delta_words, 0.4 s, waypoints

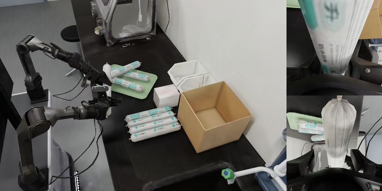R -191 848 844, -3 48 88, -100 1 -4, 67. L -192 831 925, 75 64 -20, 52 -74 -43, 40. Camera 1039, 0 70 71, 100 0 0

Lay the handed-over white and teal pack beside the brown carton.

R left 3 down 7 away 33 tipright 1 open 1 L close 13
